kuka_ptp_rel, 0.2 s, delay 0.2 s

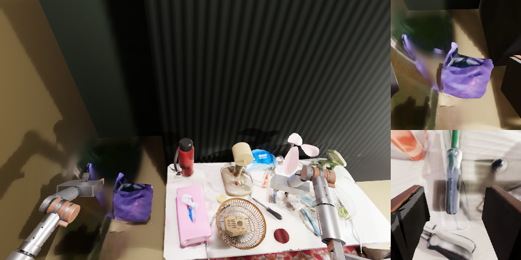R joints -82 85 118 -83 2 75 3, 652 -462 98, 31 -9 -95, -31 -95 -1, 40. L joints -80 -90 92 -101 15 45 -21, 661 458 163, 75 1 -67, 0 -100 -1, 72. Torso joints 426. Base. Camera 149 -1 939, 75 -2 -66, -1 -100 2

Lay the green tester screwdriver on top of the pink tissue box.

R: PTP_REL {A1 1.34, A2 -0.35, A3 -0.19, A4 4.63, A5 -0.39, A6 -3.26, A7 0.26}
R: GRIP(38.2)
SET_base({forward 0.0, left 0.0, turn_left 0.05})
